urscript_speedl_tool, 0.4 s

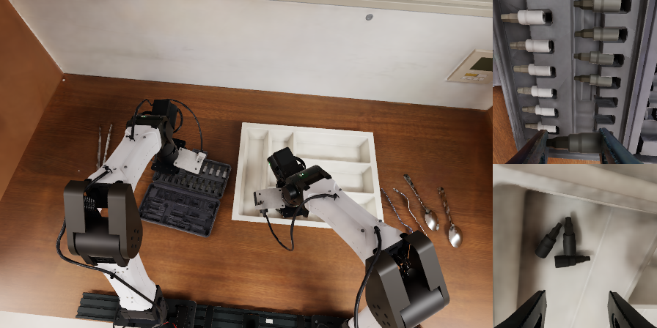R 134 775 250, 5 98 19, -15 -18 97, 42. L -196 767 353, 1 100 9, -25 9 -96, 33. Camera 845, 2 90 43, 100 -2 0

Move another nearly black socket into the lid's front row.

speedl(in_tool([0.001, 0.001, -0.002, 0.00, 0.00, 0.00]), a=5) # right
rq_move(140) # right
speedl(in_tool([0.000, 0.000, 0.000, -0.01, 0.00, 0.00]), a=5) # left
rq_move(179) # left
